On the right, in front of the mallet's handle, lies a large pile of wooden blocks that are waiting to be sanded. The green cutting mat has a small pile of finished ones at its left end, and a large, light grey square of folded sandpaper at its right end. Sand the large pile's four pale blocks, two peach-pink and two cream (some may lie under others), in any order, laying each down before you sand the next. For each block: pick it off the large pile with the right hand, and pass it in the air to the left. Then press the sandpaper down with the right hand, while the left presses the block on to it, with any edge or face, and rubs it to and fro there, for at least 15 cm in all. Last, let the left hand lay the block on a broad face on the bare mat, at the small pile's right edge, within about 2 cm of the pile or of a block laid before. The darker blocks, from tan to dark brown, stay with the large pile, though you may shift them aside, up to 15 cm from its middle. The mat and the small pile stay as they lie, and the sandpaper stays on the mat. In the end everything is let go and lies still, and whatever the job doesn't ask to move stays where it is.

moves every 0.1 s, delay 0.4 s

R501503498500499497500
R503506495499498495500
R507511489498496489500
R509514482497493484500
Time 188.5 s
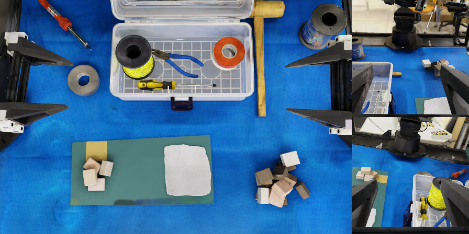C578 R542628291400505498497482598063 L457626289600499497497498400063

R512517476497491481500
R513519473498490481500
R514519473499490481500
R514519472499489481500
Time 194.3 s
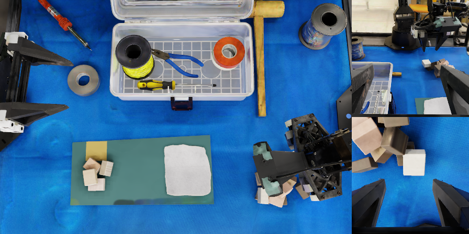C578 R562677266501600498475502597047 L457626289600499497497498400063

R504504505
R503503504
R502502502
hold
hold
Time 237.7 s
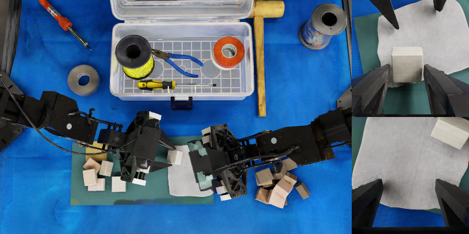C578 R514696262453587485473502596052 L496690268573566484479500402029

R531472499496491497494 L493485498499497510490
R533476501495491497494 L493486497499497509490
R534478501496491497500 L494486497500498509490
R524483502497495499500 L498486498500499506490
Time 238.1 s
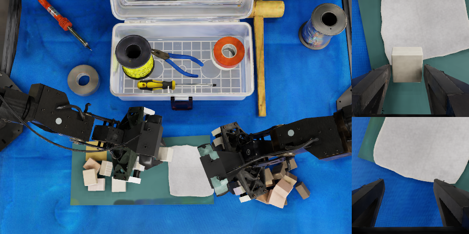C578 R522688260459589479462504592049 L491686269562577486482497402029

R525485501497494499500 L497487498500498506490
R530485501496491498500 L496487498500498507490
R536484500496489497500 L494487497500497508490
R525487501497493498500 L498487497499498505490
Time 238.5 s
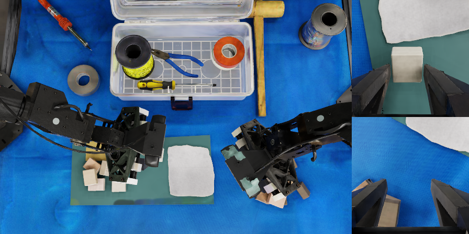C578 R535682259468590471450510586043 L486686268549586488487494401029

R525488500497492497500 L495487497500498507490
R531488500496489496500 L491488496501497511490
R527489500496490496500 L492489496501497510490
R518494498497493497500 L490489496502497512490
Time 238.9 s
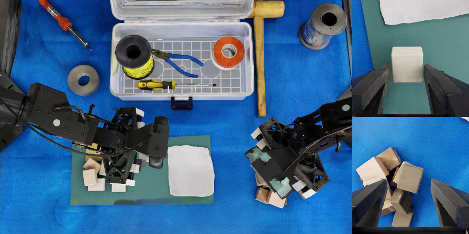C578 R548678258477590464438516577043 L481686268537593491491494401029

R512501497497495498500 L487491497502496515490
R505506495498498500500 L485493497503496517490
R499509494 L486495497504496518490
R496506495 L490499497503496513490
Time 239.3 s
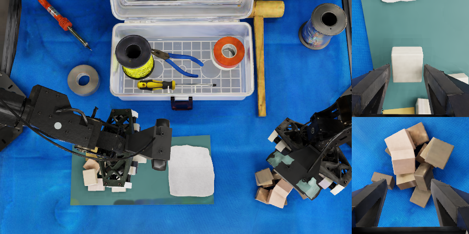C578 R558675257488590458429521567043 L476684267522597494495495400029

R497503496 L493504498502497509490
R498500498 L499508499501499503490
R497499499 L502509498
R497499499 L503508498
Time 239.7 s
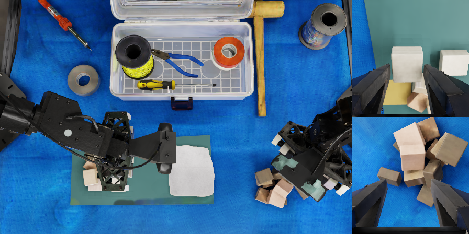C578 R560678255489590457428522566043 L470685267500600499501499400029

R497499499 L501507499
R497498500 L501504500
R497498500 L501504500
R498499500 L501504500
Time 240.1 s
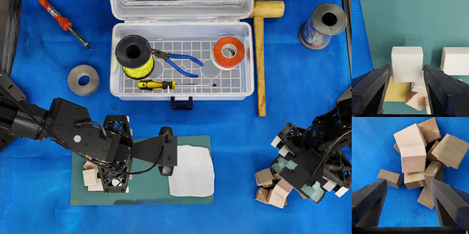C578 R560679255489590457428523566043 L469688266496600500502500400029

R498499500 L500505500
R498499500 L500505500
R498498500 L501503499
R498498500 L501501499
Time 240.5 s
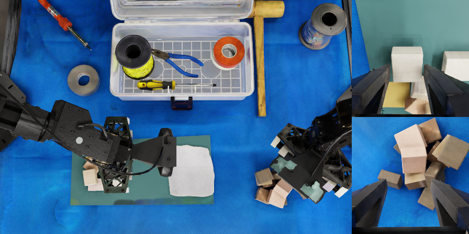C578 R560679255489589457428523566043 L468691266496600500502500400029

hold
L502498500
hold
hold
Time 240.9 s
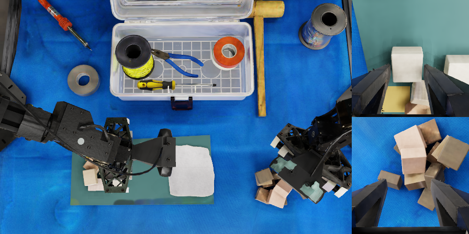C578 R560678255489589457428523566043 L468693266496600500502500400029

hold
R500503499500500501495 L501499500500500499515
R498506498500501504495 L501499500500500499515
R496513495500502506500 L501498500500500500513
R498521492501501506500 L500496500
R499525489501499503500 L502487499
R500526489 L505479499
R503519493 L507480498
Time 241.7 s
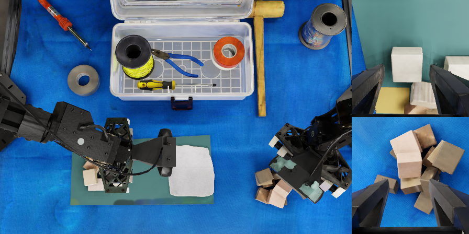C578 R557679255483589457429519567039 L468693266497600500502500400043

R504512496500499499500 L506479498
R505509498 L505479499
R506508498 L505478499
R506507499 L505481499
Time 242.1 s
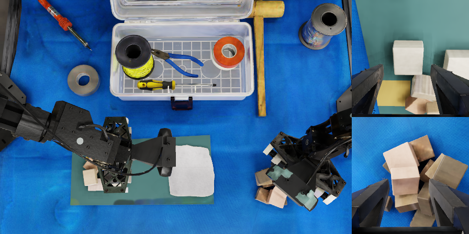C578 R555686251480588457428516567039 L468690266495600501502501400043

R505506499 L505483499
R506506499 L505485499
R506505499 L505486499
R506505499 L505486499
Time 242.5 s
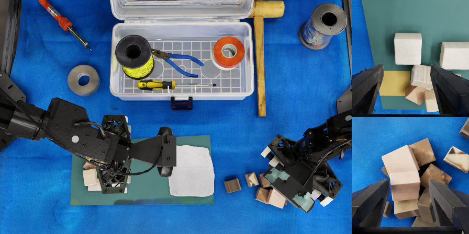C578 R555687251480588457427516567039 L468685266495600501502501400043

R506504499 L505485499
R505503500 L506487499
R503502500 L506490499
L505493499
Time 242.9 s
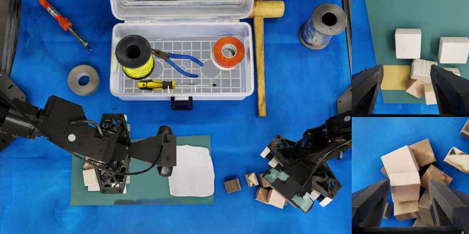C578 R555688250480588457427516567039 L468683266494600501502501400043

L505493499
L505493499
L505493499
L503495499
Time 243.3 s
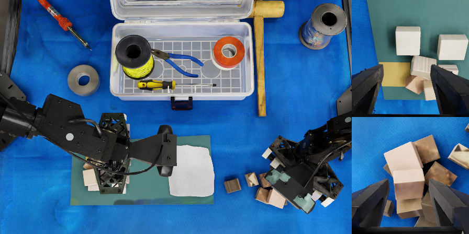C578 R556689250481588457427517566039 L468681266495600501502501400043

L502497500
hold
hold
hold
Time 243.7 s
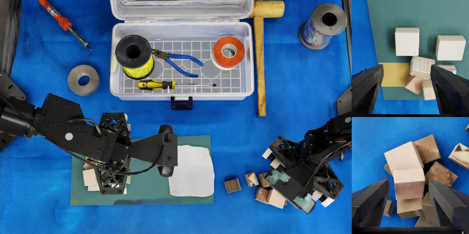C578 R556689250481588457427517566039 L469680266496600500502500400043

hold
R501501500500499500461
R500500500500499500461
R500500500500500500470
R500500500500500500470
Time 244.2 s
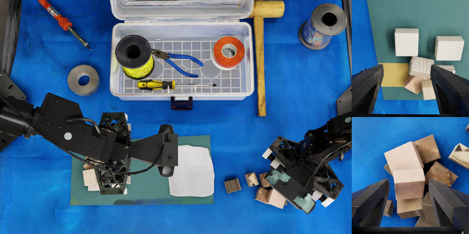C578 R556689250481588457427517566039 L469679266496600500502500400043

R500500500500500500470
R500498500 L501499500500501498500
R498495499 L502498499499503495500
R498488498 L504497499497507490500
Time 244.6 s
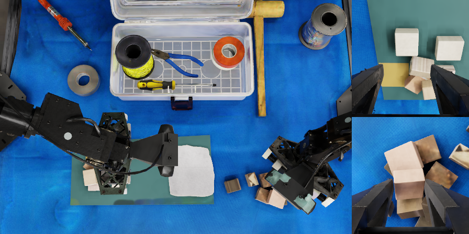C578 R556689250481588457426517566030 L469679266496600500502500400043

R495480498 L504497499497511487500
R493471498499501502490 L505495499497512484506
R491467498499503503490 L506495498497512483506
R484467501497509506490 L506494498498513483510
R479469502495514508490 L506495498499513483507
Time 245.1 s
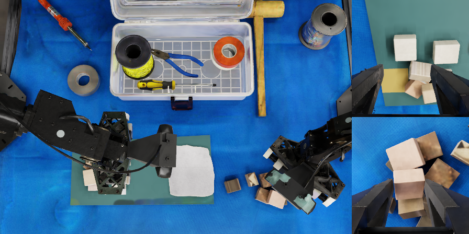C578 R557687250483589457427518566030 L471677265508600497495497400043

R473474504494518510490 L506496498499512483500
R469478505494521511490 L506496498500511484500
R467481506494522512490 L505497499500510485500
R467482507494522512490 L505497499501509486500
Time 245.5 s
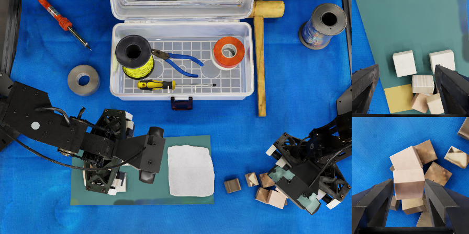C578 R554678250477587457433517572030 L475673264529595491478497402055

R469484506494520512490 L505498499501509486500
R471485505494520512490 L505498498501509485500
R471486505492519511490 L505498499502508485500
R471488505492518511490 L505497498502508484500
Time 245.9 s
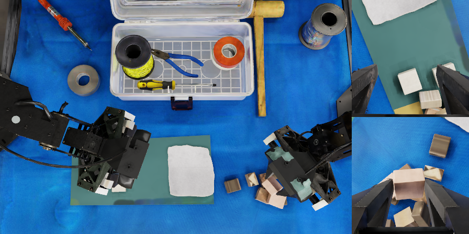C578 R545674252459582460450516585030 L477670264544589486467502406055

R470488507490517511490 L506496498503509483500
R470487506489515511490 L506497498504508483500
R469486506486515511490 L506497498504508483500
R469486508486516510490 L506497497505508482500
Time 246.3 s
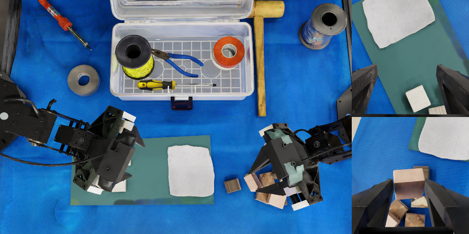C578 R535669254439572466472520594030 L480667263559578482458511410055

R476488506489509508490 L502501498503506489500
R474485506489507510490 L503501499504504489500
R469483508488508512490 L504500499505503486500
R464480509486510514490 L506498499506501483500
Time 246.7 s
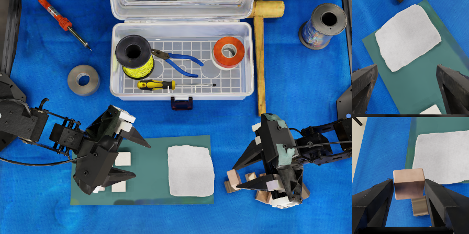C578 R525666256425559472491533594030 L483663262575562477453527416055

R462479509484512514490 L506500499507499482500
R463478509483513514490 L506501500508497482500
R464478510482513514490 L506501500509495482500
R468480509483511513490 L506500501509494482500
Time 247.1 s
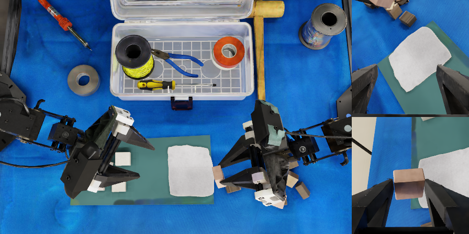C578 R517664258416548472498547588030 L486660262585547476455542421055

R473482509485509512490 L506501501509494483500
R481485507490505510490 L507503502509494484500
R487487505494503507490 L509503501508495486500
R492489505498502505490 L511506500506497491500
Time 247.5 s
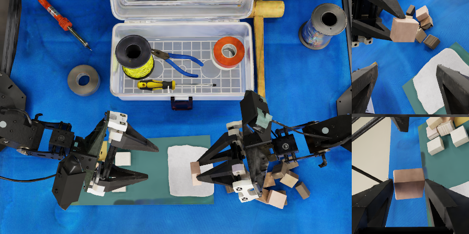C578 R506660259408531477503565576030 L489656260595526483470559425055

R494489504499501504490 L513506500503498495500
R495490504499501503490 L513506500502498498500
R495490503500501503490 L511506501
R495491504500501503490 L510506502
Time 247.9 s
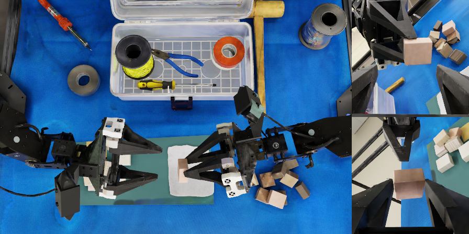C578 R502659260405524479502571570030 L492655260599510489485569429055

R496492503 L509507502
R498494502 L509507503
R499496500 L509507503
R499497500 L507507503
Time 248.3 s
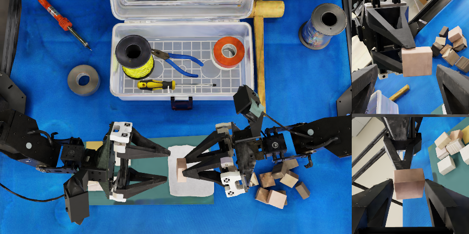C578 R501658260405522480502572569030 L496654259599506490489571430055

R500498500 L504508504
L502507503
L502507504
L501507504
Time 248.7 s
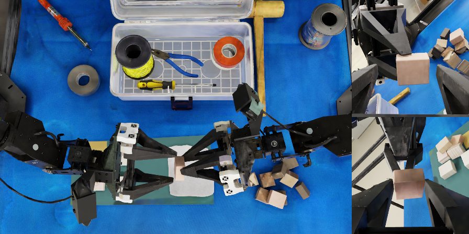C578 R501657261404521480501572569030 L499654259599506491489571430055

L501507503
L501505503
L500503502
hold
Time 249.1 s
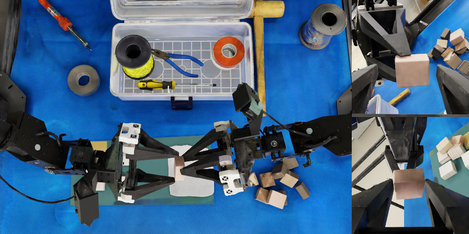C578 R501657261404521480501572570030 L499655259599507491489571430055

hold
hold
hold
L500501500500500500460
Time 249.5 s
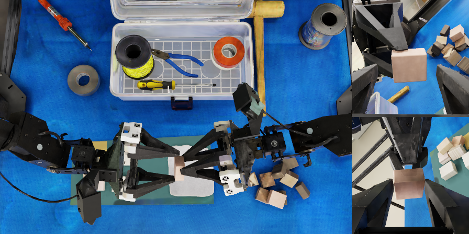C578 R501656261404521480501572570030 L500656260599507491489571431055

L500501500500500500460
L500501500500500500460
L500500501500500500467
L500500501500500500467
L500500502500500500467
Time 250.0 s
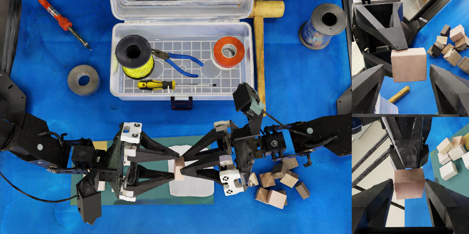C578 R501656261404521480501572569030 L500656259599507491489571431037

R500501499500500500524
R500501499500500500524
R500501500500500500519
L499500498
L499500497
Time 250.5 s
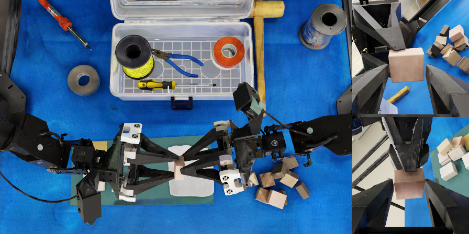C578 R501656261404520480501572569031 L500656259599507491488571431033

L499500498
R500502499 L499500498
R502501500 L497500499
R505500501 L494499499
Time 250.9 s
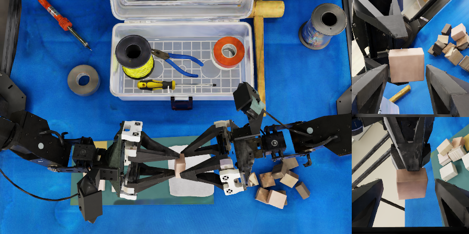C578 R501656261404520480501572569052 L500656260599507492489571431033

R511501502501499499500 L489500500499501501490
R517502503503499498500 L485498499498502501490
R516506503508498494500 L487503500495502504490
R515513501512496491500 L491509501492501507490
R512521500515494488500 L496515503490501511490
R510526499517493487500 L500519504489500513490
R509528500518492487500 L503521507489499513490
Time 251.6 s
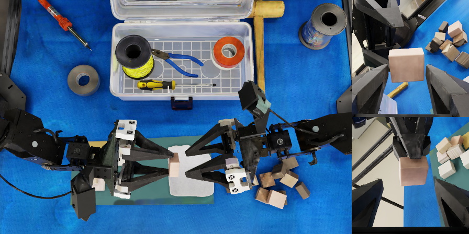C578 R504656262405523480501569573052 L496657261599510490486569429033

R506526499517492487500 L505520507488498513490
R505527500517491487500 L506520505488498513490
R504528500517490487500 L507522505488498513490
R505529500517490486500 L507522506489497513490
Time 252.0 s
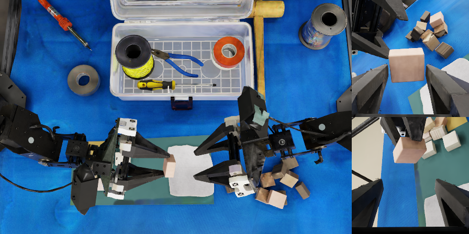C578 R508664261411540478503552585052 L495664261597523487477555420033

R505529501516490486500 L507521506489497513490
R505529500516489486500 L507521505489496514490
R505529500516488487500 L507522506489496514490
R505528499515488487500 L508521505489495514490
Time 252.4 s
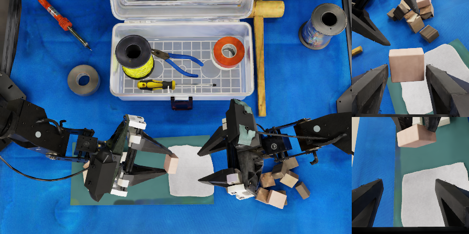C578 R510673261422558478497533594052 L496671263592536486471537412033

R506528498514487486500 L507522506489495514490
R506525497511489486500 L507518505490495513490
R505521497509491487500 L506515505492495512490
R503518497507493490500 L506513504495496508490
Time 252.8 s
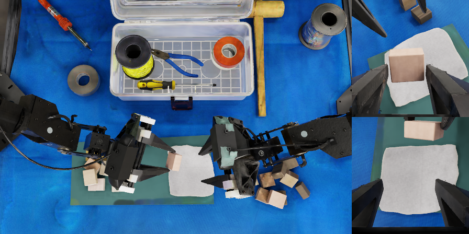C578 R512681262433571481489516598052 L497678264586548484471520406033

R503516497505495493500 L505512503497498505490
R502515497502497496500 L504511502
R501512497 L504509502
R501511497 L505507501
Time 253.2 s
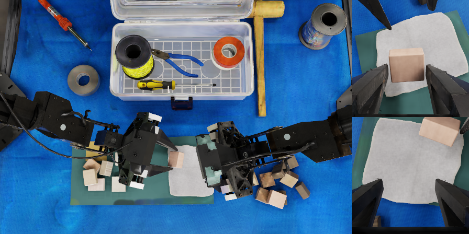C578 R514690262448584484475503597052 L498686265578561483477502403033

R501508498 L505504501
R503508498 L503504502
R503509499 L503503502
R505510499 L502504502
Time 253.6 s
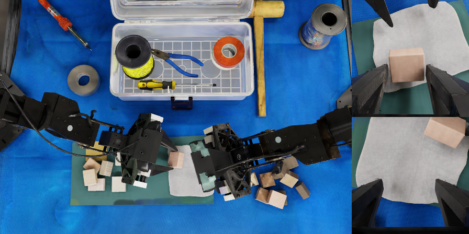C578 R514694262451586485472502596052 L498690266576563482477500403033

R506509499 L501505503
R506507499 L500505503
R507508500 L499505503
R507507499 L499504503
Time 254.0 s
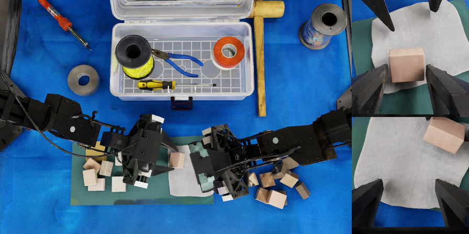C578 R513695261450585484472502596052 L499691265577562482477500403033

R507507500 L499505503
R507507500 L499505503
R507506499 L499504503
R506506499 L499504503
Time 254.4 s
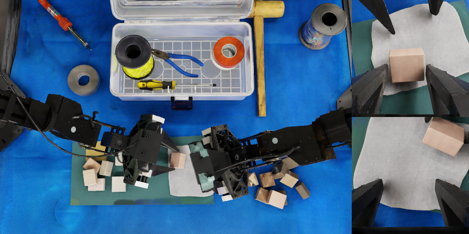C578 R513696261450585484472502596052 L499691265577561482477500403033

R505505500 L499503503
R505505500 L499504503
R505505500 L499503502
R505505500 L499503503
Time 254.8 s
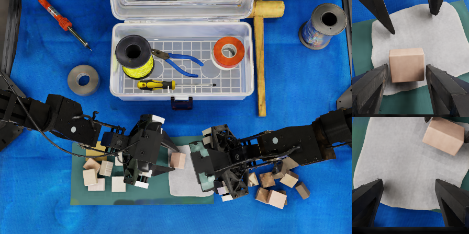C578 R513696261449585484473502596052 L499691265577561482477500403033

R505505500 L499503494501502501490
R504505500 L500503486501504501490
R504505499 L500503472501507501490
R505505500 L500503461501509501490
R505505500 L497504458501510501490
R504505500 L497503460501510501490
R505505500 L496504483501505501490
R505505500 L496503503501500501490
R505505500 L496504522501495501490
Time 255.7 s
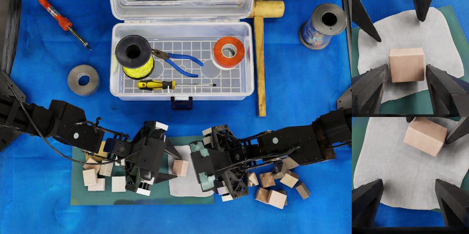C578 R513696261449585484473502596052 L500691260577561479473500404033

R505505500 L496503535501493501490
R505505500 L497503534501493502490
R505505500 L497504533501493502490
R504505500 L496504530501493502490
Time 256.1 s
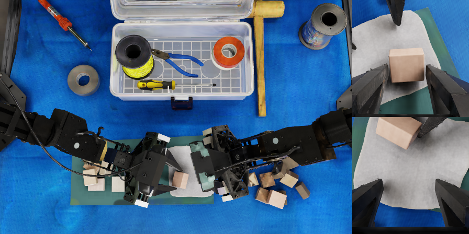C578 R513696261449585484473503596052 L500691255576560476469500405033

R504504500 L496504513501497501490
R504505500 L497503496501501501490
R504505500 L496504476501506502490
R504505500 L496503462501510501490
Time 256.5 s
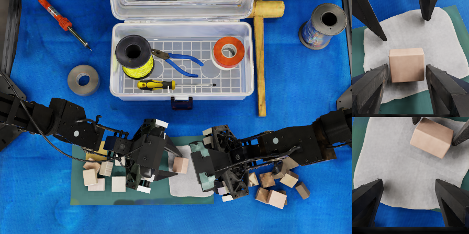C578 R513696261449585484473503596052 L500691264578560481477500403033

R505505500 L496504464501510501490
R505505500 L495504464501509501490
R504505500 L495504467501508502490
R504505500 L495504483501504502490
